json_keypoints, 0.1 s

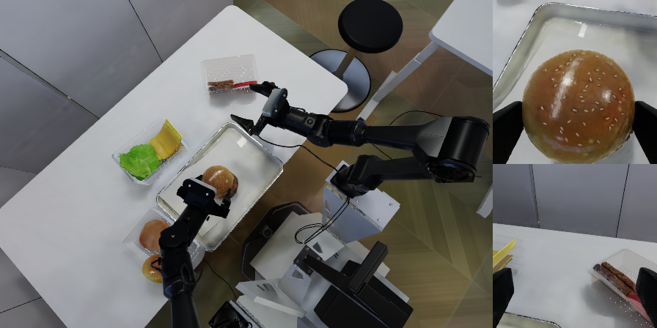R 378 -186 185, 95 24 -20, 25 -97 2, 99. L 290 37 105, 27 -68 -69, -95 -30 -7, 85. Camera 161 42 759, 16 -18 -97, -73 -68 1
{"right": {"points": [264.0, -215.2, 209.3, 362.9, -128.3, 184.3, 392.8, -243.8, 186.1]}, "left": {"points": [258.4, 118.0, 187.8, 240.2, 20.8, 101.7, 340.4, 52.7, 109.1]}}

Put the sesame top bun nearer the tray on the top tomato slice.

{"right": {"points": [264.0, -215.2, 209.2, 362.9, -128.1, 184.1, 392.9, -243.9, 185.9]}, "left": {"points": [259.1, 118.0, 184.1, 241.0, 21.1, 98.2, 339.5, 52.4, 104.6]}}
